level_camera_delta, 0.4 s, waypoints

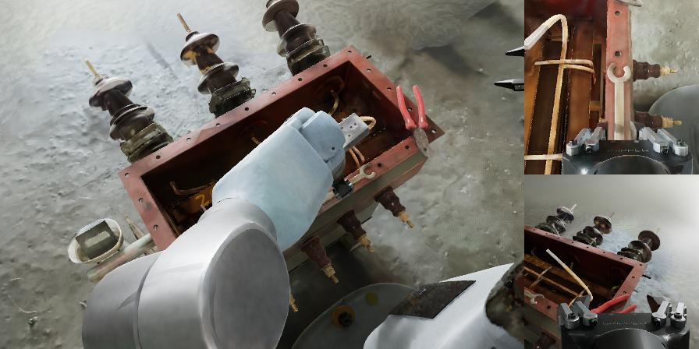R 445 589 497, -72 56 40, 48 -1 88, 80. L 147 770 329, 30 94 15, 55 -4 -83, 32. Camera 1461, -2 90 43, 100 3 0

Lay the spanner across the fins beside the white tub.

R450510550530468489494 L430460460501500500468
